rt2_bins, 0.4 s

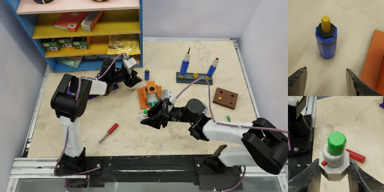R 154 19 194, 5 100 5, 98 -4 -20, 28. L 444 49 68, 48 -82 -30, -86 -51 2, 43. Camera -165 22 949, 49 0 -87, -1 -100 0

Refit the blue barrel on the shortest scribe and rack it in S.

0 128 128 128 128 128 128 255 129 128 126 129 127 131 128
